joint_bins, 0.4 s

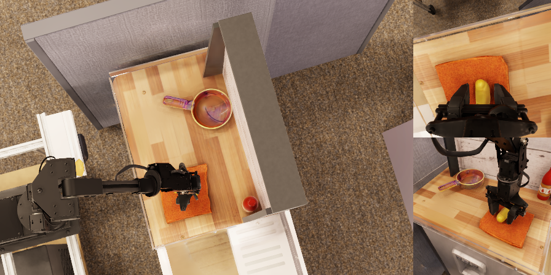R joints -6 15 29 1 48 5, 288 -23 32, -4 1 -100, 20 98 0, 36. Camera 316 -136 1488, 3 14 -99, 97 -24 0

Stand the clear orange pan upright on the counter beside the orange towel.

148 114 108 130 165 160 188
